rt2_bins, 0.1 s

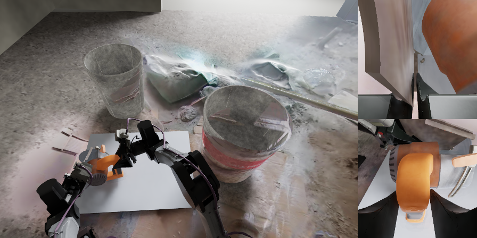R 297 203 124, -36 92 -14, 93 34 -15, 41. L 243 361 74, 89 16 -43, -9 -86 -49, 3. Camera -45 -58 849, 63 0 -77, 4 -100 3

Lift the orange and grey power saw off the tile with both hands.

0 129 128 131 128 128 128 255 128 128 131 128 128 128 255
